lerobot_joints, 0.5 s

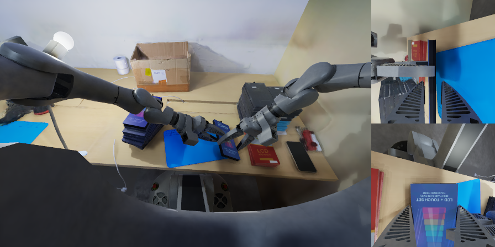R joints 4 -64 -120 -92 -51 51 3, 162 -171 44, -3 52 -85, -5 85 53, 105. L joints 6 33 124 -83 29 -23 13, 202 -130 58, 5 -84 -54, -3 54 -84, 40. Base. Head 0 47. Camera -234 26 623, 68 0 -73, 1 -100 0
{"right_j1.pos": 4.0, "right_j2.pos": -64.3, "right_j3.pos": -120.1, "right_j4.pos": -91.9, "right_j5.pos": -50.7, "right_j6.pos": 50.7, "right_j7.pos": 2.6, "right_grip.pos": 87, "left_j1.pos": 6.2, "left_j2.pos": 33.1, "left_j3.pos": 124.0, "left_j4.pos": -83.1, "left_j5.pos": 28.5, "left_j6.pos": -22.6, "left_j7.pos": 12.5, "left_grip.pos": 34, "forward.pos": 0.0, "left.pos": 0.0, "turn_left.pos": 0.0, "pan.pos": 0.0, "tilt.pos": 47.0}

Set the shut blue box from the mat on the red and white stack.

{"right_j1.pos": 4.0, "right_j2.pos": -64.3, "right_j3.pos": -120.1, "right_j4.pos": -91.9, "right_j5.pos": -50.7, "right_j6.pos": 50.7, "right_j7.pos": 2.6, "right_grip.pos": 84, "left_j1.pos": 6.2, "left_j2.pos": 33.1, "left_j3.pos": 124.0, "left_j4.pos": -83.1, "left_j5.pos": 28.5, "left_j6.pos": -22.6, "left_j7.pos": 12.5, "left_grip.pos": 23, "forward.pos": -0.2, "left.pos": -0.1, "turn_left.pos": 0.0, "pan.pos": 0.0, "tilt.pos": 46.8}
